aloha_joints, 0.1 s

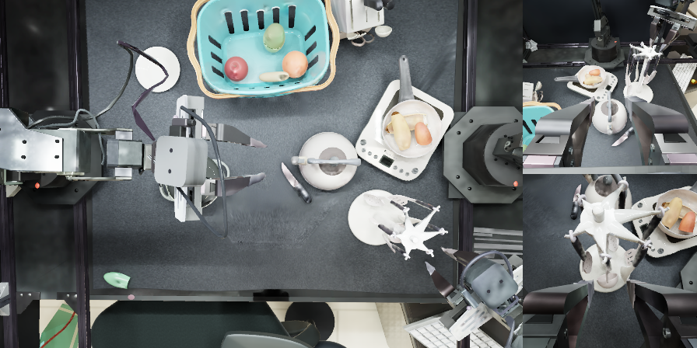R joints 69 -11 28 -30 91 121, -179 -285 189, 41 37 -83, 68 -74 0, 31. L joints -1 -18 27 -5 19 3, -6 19 319, -4 -89 -46, -100 5 0, 32. Camera -2 0 803, -5 3 -100, -1 -100 -3
[-0.011, -0.323, 0.464, -0.080, 0.323, 0.054, 0.60, 1.211, -0.200, 0.483, -0.520, 1.582, 2.116, 0.59]

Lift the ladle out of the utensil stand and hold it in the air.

[-0.011, -0.323, 0.464, -0.080, 0.323, 0.054, 0.59, 1.170, -0.208, 0.519, -0.530, 1.534, 2.084, 0.57]
